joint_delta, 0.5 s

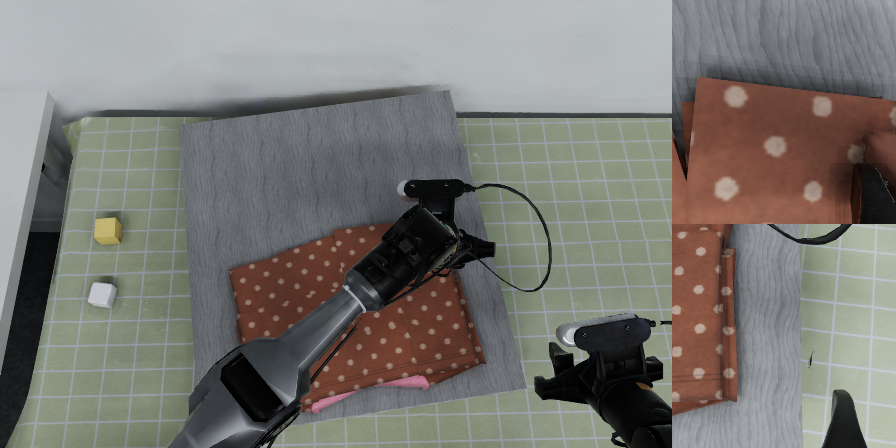R joints 6 53 -39 2 42 -6, 252 -269 216, 59 11 -80, 19 -98 0, 43. L joints -46 143 -143 1 68 -45, 412 -133 127, 27 -31 -91, -12 -95 28, 12. Camera 91 23 1005, 38 1 -93, 3 -100 0

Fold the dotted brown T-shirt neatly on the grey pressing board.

R500500500500500500501 L548390708428307487488
